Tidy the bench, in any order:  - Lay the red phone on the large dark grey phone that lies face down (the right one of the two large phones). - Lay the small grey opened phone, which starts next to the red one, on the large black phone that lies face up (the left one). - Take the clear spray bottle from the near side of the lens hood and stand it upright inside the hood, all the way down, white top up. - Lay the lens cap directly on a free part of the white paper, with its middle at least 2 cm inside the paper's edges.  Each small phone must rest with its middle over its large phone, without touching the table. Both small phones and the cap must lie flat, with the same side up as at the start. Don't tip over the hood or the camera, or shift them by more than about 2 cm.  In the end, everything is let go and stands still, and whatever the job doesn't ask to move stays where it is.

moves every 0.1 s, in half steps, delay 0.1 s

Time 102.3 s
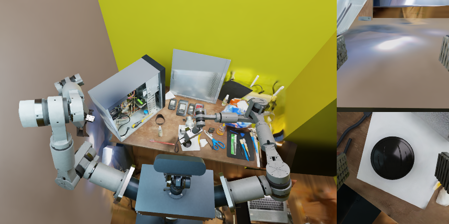C557 R532786379490598518587500550079e611703376 L396716362500600500491500400081e434596314

R500486502
hold
hold
hold
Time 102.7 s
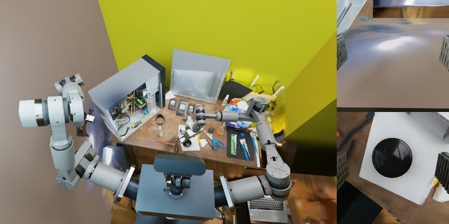C557 R531784380490598518587500550079e610702377 L396716362500600500491500400081e434596314

R490500506504500502500e494500500
R463498520514500505500e472500503
R428492535528500509500e444498503
R396482539539500516500e420496502
R372468536543496522500e410496498
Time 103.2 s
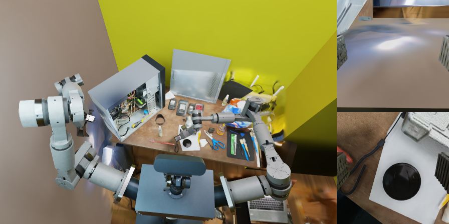C557 R518782387484592537588497547079e601701377 L396716362500600500491500400081e434596314

R361454524541492526500e408494494
R368448506537490526500e414492490
R390452495529490523500e430492489
R428470491517492515500e458496492
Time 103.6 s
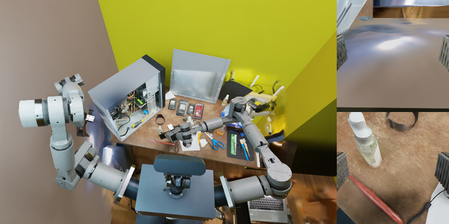C557 R494773390467576557586499551079e587700376 L396716362500600500491500400081e434596314

R472488495506496504500e484498497
R496498498
hold
hold
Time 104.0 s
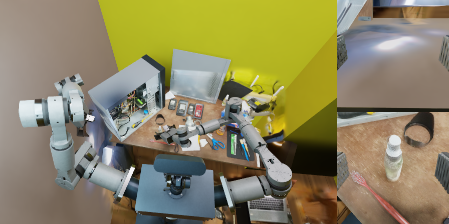C557 R488770390462571559585500553079e582700375 L396716362500600500491500400081e434596314

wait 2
R498512502500500500494
R496522506500500500494
R498528508500500500494
R498528508500500500489
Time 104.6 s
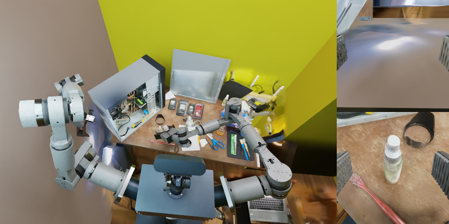C557 R487773391462571560585500553071e582701375 L396716362500600500491500400081e434596314

R496528508500500500489
R496528508500500500489
R498528506500500500494
R498520504
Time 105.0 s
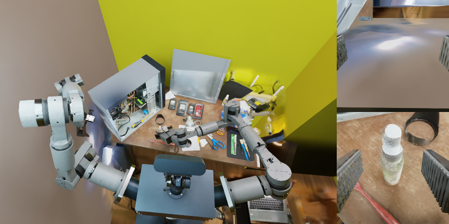C557 R486778393462571560585500553057e582704374 L396716362500600500491500400081e434596314

R496520508500500500494
R493522512500500500491
R493524512500500500493
R494520510
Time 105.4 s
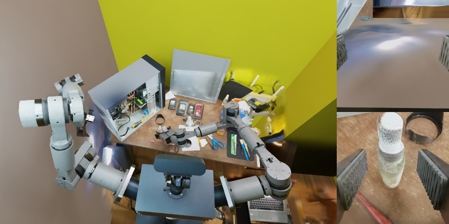C557 R485783395462571560585500553047e582707373 L396716362500600500491500400081e434596314

R496514508500500500489
R496510508500500500494
R498506504500500500489
R500502502500500500489
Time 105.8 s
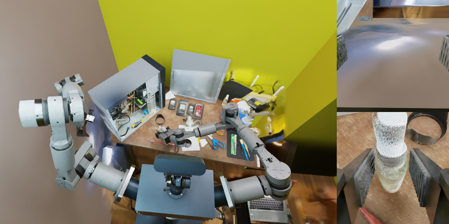C557 R484785396462571560585500553034e582709373 L396716362500600500491500400081e434596314

R500500500500500500494
R500500500500500500489
R500500500500500500489
R500500500500500500494
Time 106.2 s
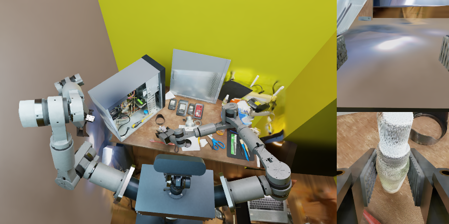C557 R484785396462571560585500553028e582709372 L396716362500600500491500400081e434596314

R500500500500500500494
R500488500500500500494
R498476500500500500504
R498470500
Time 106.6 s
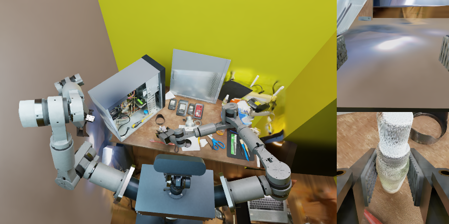C557 R484785396462571560585500553027e582708373 L396716362500600500491500400081e434596314

R500470502
R500470500
R500478500
R498478502
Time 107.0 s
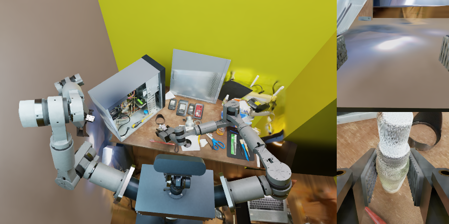C557 R484779396462571560585500553027e582704374 L396716362500600500491500400081e434596314

R500474502
R500470500
R500470500
R500470502
